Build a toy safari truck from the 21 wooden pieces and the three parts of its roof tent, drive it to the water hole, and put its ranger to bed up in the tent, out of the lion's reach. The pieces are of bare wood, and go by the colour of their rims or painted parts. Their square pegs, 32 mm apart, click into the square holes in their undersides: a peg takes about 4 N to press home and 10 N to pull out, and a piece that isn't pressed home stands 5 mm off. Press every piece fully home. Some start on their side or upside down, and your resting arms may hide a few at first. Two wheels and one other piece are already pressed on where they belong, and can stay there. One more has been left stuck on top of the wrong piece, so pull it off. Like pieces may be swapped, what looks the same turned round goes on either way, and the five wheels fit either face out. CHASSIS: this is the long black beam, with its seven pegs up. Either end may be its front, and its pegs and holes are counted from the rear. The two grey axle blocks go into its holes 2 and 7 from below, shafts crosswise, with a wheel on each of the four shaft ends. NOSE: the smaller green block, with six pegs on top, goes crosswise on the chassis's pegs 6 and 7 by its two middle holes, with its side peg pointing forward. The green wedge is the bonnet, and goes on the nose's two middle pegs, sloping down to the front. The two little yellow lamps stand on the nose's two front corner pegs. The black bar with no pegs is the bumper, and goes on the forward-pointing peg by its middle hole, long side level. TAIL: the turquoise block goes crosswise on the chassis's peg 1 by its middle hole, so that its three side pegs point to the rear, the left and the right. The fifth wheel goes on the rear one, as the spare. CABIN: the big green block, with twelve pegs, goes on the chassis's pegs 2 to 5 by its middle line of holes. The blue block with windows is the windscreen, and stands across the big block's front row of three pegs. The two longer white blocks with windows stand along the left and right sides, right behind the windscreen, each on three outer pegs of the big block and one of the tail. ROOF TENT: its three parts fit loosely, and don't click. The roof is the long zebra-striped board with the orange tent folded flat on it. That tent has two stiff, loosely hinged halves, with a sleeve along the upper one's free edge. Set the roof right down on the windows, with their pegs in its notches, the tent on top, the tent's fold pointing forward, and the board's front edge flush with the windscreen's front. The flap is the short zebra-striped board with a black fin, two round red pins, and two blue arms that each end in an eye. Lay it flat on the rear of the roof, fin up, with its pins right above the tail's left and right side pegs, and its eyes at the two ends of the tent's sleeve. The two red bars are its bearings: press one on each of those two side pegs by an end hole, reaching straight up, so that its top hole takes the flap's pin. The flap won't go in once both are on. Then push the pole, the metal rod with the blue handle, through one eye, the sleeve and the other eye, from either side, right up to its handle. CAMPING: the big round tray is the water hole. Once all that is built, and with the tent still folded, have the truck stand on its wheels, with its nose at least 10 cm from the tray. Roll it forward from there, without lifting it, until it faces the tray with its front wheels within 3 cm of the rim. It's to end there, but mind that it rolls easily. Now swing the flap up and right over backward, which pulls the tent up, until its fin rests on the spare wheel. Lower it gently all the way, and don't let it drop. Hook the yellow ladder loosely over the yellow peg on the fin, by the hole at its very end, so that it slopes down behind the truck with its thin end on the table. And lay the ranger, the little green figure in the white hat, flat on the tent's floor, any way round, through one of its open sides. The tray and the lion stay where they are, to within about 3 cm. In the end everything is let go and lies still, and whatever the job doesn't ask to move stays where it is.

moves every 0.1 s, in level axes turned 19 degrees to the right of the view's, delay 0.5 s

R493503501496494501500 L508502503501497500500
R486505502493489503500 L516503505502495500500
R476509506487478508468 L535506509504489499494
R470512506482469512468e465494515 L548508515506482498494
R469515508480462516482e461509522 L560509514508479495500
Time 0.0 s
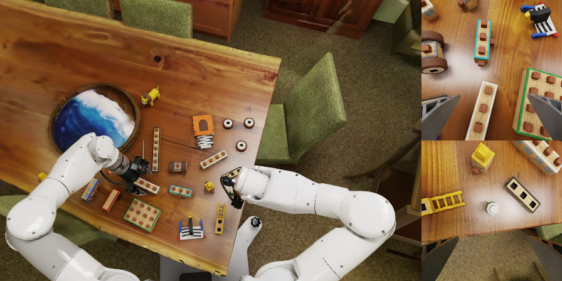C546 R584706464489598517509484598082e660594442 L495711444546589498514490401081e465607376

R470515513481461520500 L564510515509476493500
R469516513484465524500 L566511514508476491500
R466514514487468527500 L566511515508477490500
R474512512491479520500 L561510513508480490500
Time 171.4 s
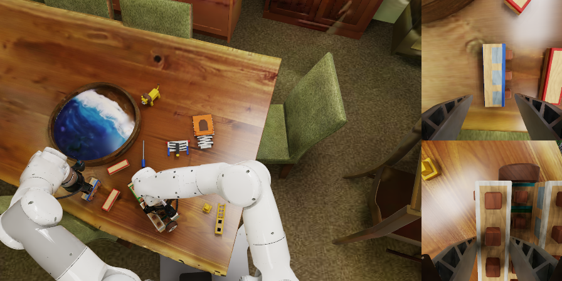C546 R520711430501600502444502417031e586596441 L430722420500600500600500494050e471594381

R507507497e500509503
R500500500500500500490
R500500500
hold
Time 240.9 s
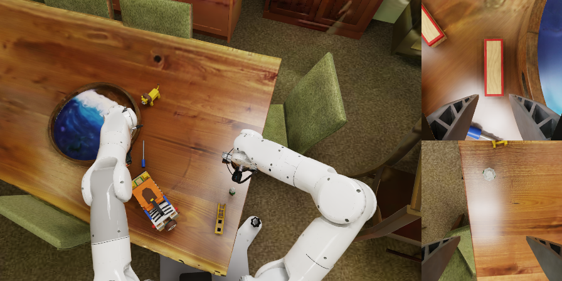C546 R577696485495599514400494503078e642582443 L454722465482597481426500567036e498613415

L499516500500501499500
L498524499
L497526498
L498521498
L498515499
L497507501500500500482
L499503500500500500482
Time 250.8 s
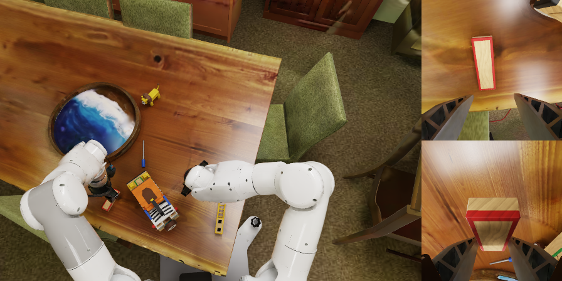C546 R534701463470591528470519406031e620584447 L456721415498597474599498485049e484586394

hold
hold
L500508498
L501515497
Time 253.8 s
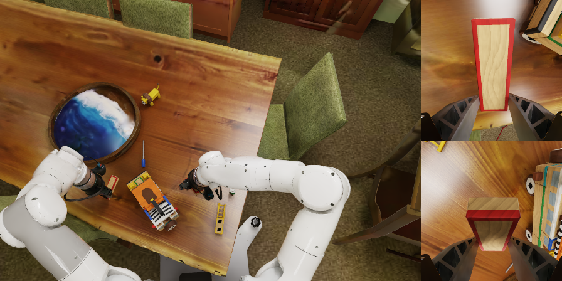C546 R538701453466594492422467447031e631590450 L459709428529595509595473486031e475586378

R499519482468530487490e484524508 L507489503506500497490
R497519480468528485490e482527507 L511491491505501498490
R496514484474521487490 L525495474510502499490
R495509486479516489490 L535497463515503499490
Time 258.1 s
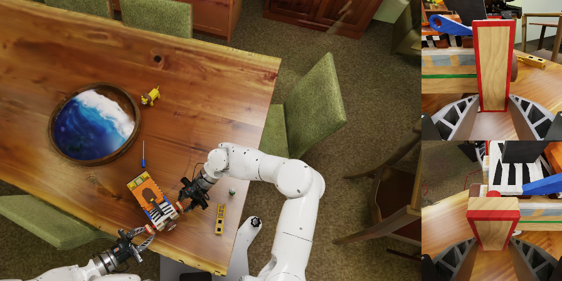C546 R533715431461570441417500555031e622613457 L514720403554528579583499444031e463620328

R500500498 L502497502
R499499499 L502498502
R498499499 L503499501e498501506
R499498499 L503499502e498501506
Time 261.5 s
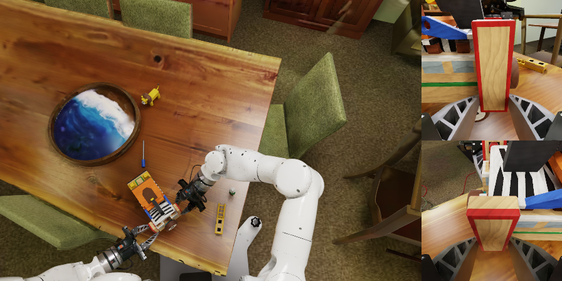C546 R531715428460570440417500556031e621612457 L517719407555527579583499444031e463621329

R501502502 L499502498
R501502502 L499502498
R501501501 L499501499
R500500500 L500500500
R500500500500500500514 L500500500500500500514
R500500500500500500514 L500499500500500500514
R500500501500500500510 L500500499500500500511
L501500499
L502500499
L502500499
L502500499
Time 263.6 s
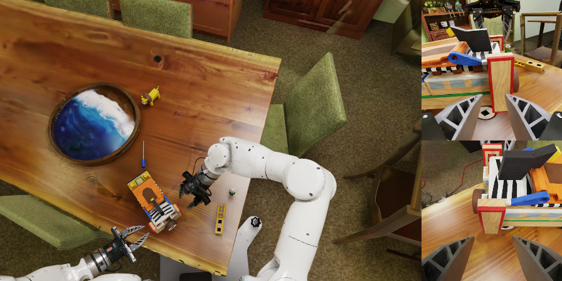C546 R539702440466582453417498556044e628598453 L506706401553534578579513441025e466601331

R546497551519501489500 L471497552500525539500
R543496549518502491500 L471503555498527538500
R532497534512501494500 L475507561497529536500
R521497521507501496500 L478511565495530535500
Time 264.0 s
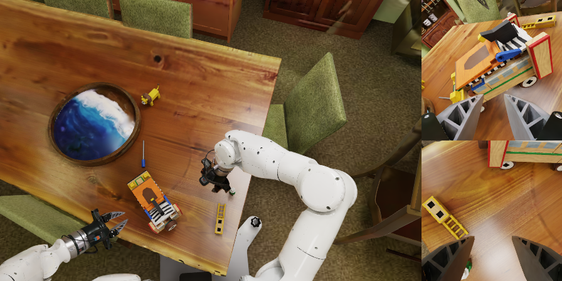C546 R559699463481597486418492556044e634584446 L485696411539561569543554428025e476580332

R510499510503500498500 L484516568494530531500
R504500503 L488518569493529528500
R502501500 L493524567492528525500
R502501500 L498528566491528523500
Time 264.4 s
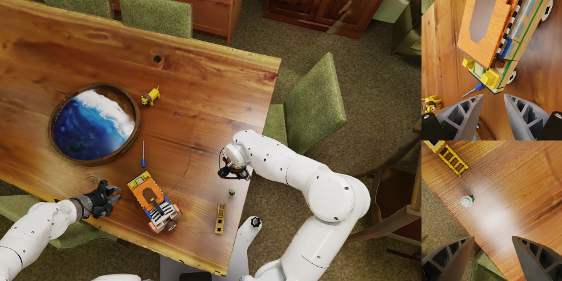C546 R575697482493599511417488555044e637578442 L472699432522582553479557420025e475579343

R502501500 L503532558491524518500
L507531554492520515500
L507524537494513510500
L508515525497507505500
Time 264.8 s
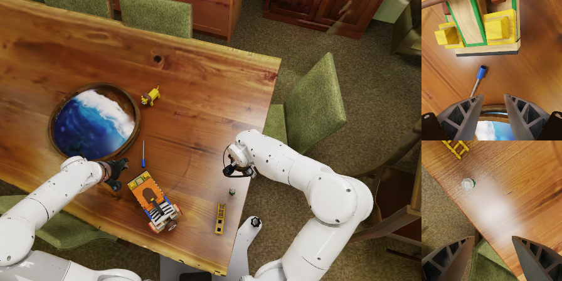C546 R577697485494599513417488555044e638578441 L465708457503593536428527436025e473587370

L501506512499503502500
L501501505
L499499501
L501500500
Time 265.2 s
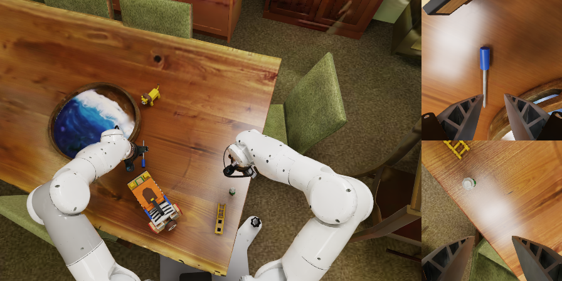C546 R577697485495599513417488555044e638578441 L468721477491597524409502458025e483594398

hold
L501509502
L501517503
L500524504
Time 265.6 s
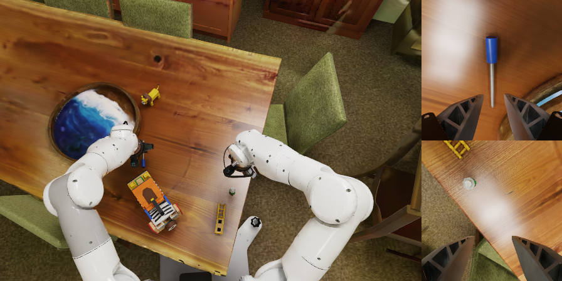C546 R578697485495599513417488555044e638578441 L468723480490597524408500460025e486598403

L499525506
L499521505
L499514504
L499506504501500501476
L500502502500500501476
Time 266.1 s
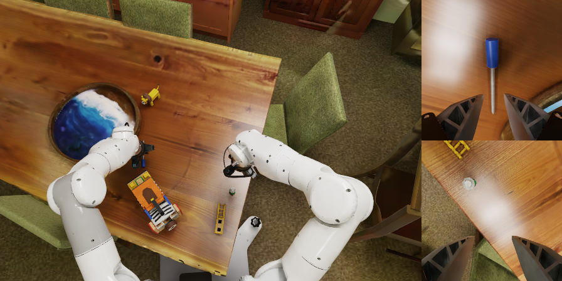C546 R578697485495599513417488555044e638578441 L468731481490597524408500460025e487603405

L501500501500500500489
hold
hold
hold
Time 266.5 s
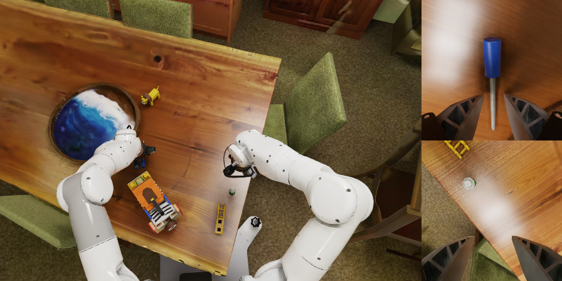C546 R578697485495599513417488555044e638578441 L467736482490597524408500460012e487607407

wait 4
R500499499500506503500 L500492500
R499497497500511507500 L500483500
R499495492497520515500 L504467501504498495496
R498494488495529521500 L510457499508497490496
R500494487492534524484 L528453498514494482496
R499493485489535527484 L546455497517493476496
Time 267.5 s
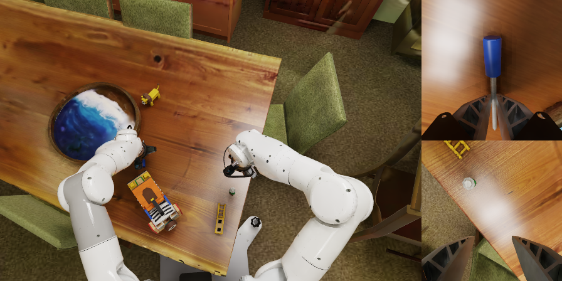C546 R577697485493599514419487558044e641578440 L468735482490597524408500460005e487605406

R499493486486534527491 L558460494515493474496
R499493485484533527500 L561463496515494474496e472499455
R499492487481531527500 L564467496514495474496e474509459
R498493486478530528500 L565469496514495474496
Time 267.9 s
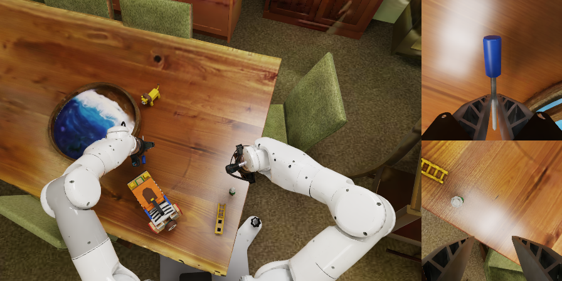C546 R576694482471595515454473585037e658585436 L474718483503593537412519457005e482597397

R498492489475528528500 L567470497513496474496
R497492487473526528500 L567474495511497474496
R497491491472524528500 L567476495511498475496
R497490491470522528500 L568477495511499475496
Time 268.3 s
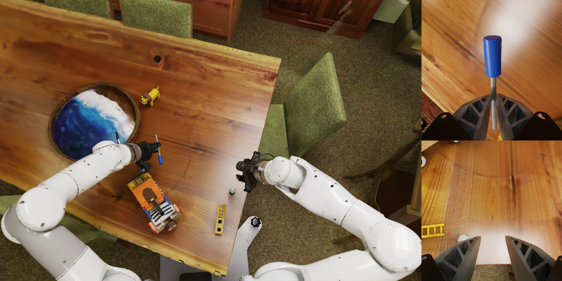C546 R576690477443581516511488599028e682607424 L498702482531576558432560458005e471593380

R500493493468519527500 L565480495509500477496
R500494493467517527500 L561483495508500479496
R499495494465514527500 L546488497506501485496
R498497494464511527500e499505492 L532494497503502491496
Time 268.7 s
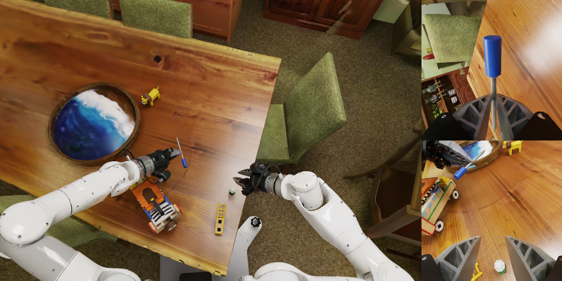C546 R575687472420558515543537582028e692636406 L525690482550547573462587470005e466601374

R497498495463507526500e500499504 L514496500502500496496
R496500495463504525500 L505500499
R494500499472502519500 L502500499
R493502500479500514500
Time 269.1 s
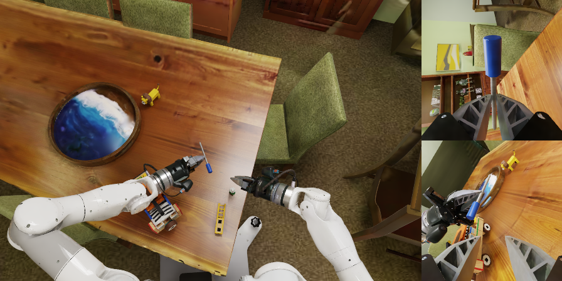C546 R574682468405529516533585540028e691650394 L548683480560522577490598480005e465610379

R491501502490500507500e497501514
R489503503e499497514
R493500502
R498500500
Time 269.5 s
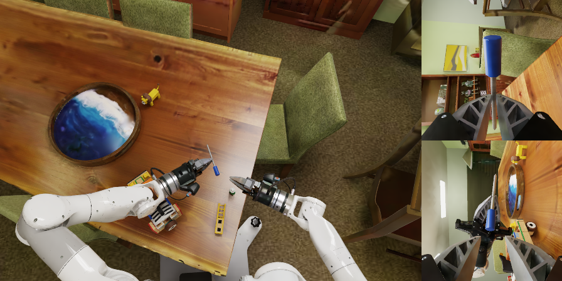C546 R571680466401501515500600491028e689653394 L551682480560518578494598482005e466613382

hold
hold
R494501502501501502500
R488501504503502503500
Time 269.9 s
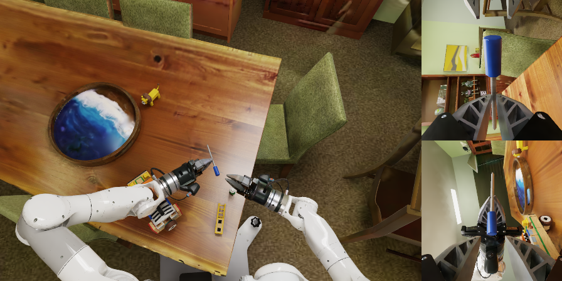C546 R568681467401496515493598482028e688655398 L552682480561518577494598482005e466613382

R483501504502501502500
R481499505
R484498504
R488499503e496503507
R493499501500500500478e499500505
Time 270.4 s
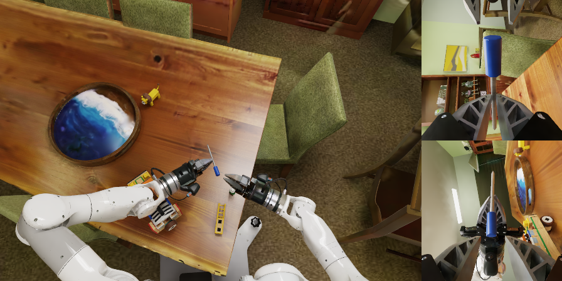C546 R565681467401494516491598484028e686657398 L552682480561518577494598482005e466613382

R498500500500500500478
R500501500500500500490
R501501500500500500492
R501501500500500500492
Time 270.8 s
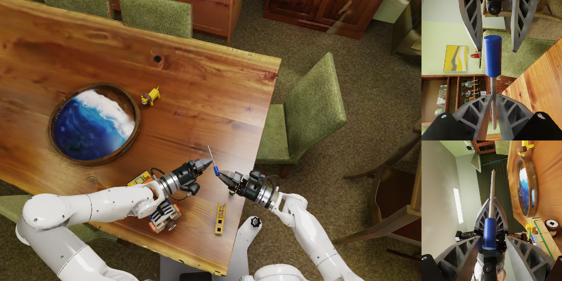C546 R558680469401493516491598485022e683662399 L552682480561518577493598482005e466613382

R500501500500500500492
hold
hold
hold
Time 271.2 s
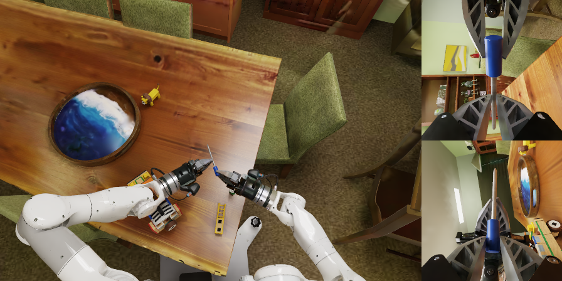C546 R558680469402493516490598485014e683662400 L552682480561518577493598482005e466613382

hold
L500500500500501500515
L500500500500501500515
L499500501500500501510
L498502501
L499502500
L499502500
hold
L495500494
L490498488
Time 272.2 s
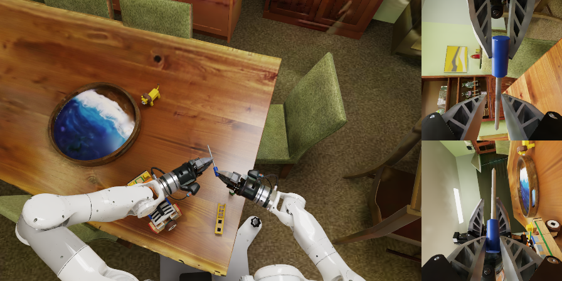C546 R558681469401493516491598485014e683662400 L552682480561518577493598483018e466613381

R507500500501500499490 L480497478496500502500
R514501499503500498490 L472497470492500505500
R512503497516498491490 L457504471481499515500
R506504497527496484490 L446514473471499523500
R499502500535493482490 L440514481470500525500
R494503499539489481490 L439519484469500525500
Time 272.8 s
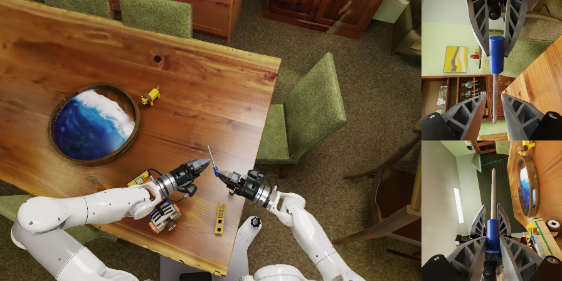C546 R559680469402493516491598485014e683661400 L548682475561521576491597480018e464609374

R489502500539485482490 L440519490473500523500
R486503500539483483490 L446517493476500520500e520474534
R484505500538480485490 L461512495484499514500
R483505499537477487490 L477506498492500508500
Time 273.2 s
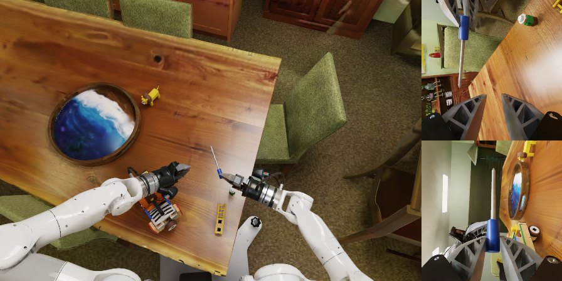C546 R561683467401508510510597521014e686656403 L527688463549564559466577446018e464597360

R482506500535474489490 L481501495496497503500
R481507500534472490490 L479496495500494501500
R480507502533470493490 L464489488502488500531
R480508501531468495490 L452485480502483501531
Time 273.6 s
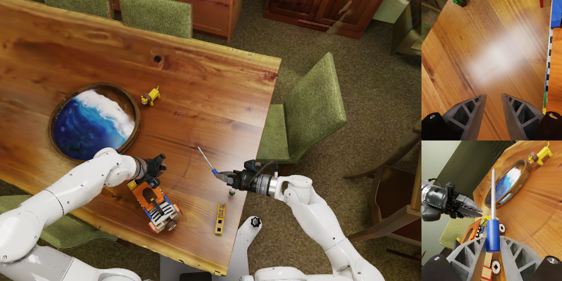C546 R556685467405532497518564575014e682655414 L506695459526591532448541425018e470586367

R481511501529466497490 L446485471503478500519
R481512500527465499490 L448487464504476498500
R484514500524465501490 L457494458503477495500
R492509501512481501490 L479500470501485495500
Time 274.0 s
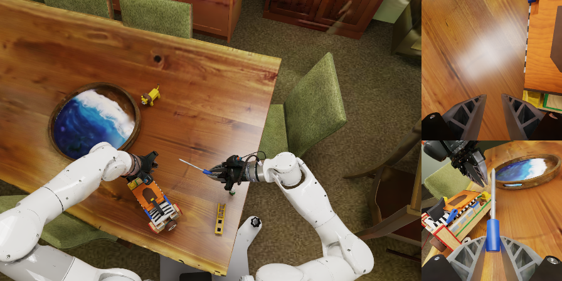C546 R548687466416550480486516598014e670655429 L495693456521592532454538420030e470586361

R492510502511481501490 L480503465501483494500
R495508501509485501490e484487513 L484500475501487496500
R494507499505491501490e491486509 L484509459501481492500
R500514499506490501490 L489513444503473486500
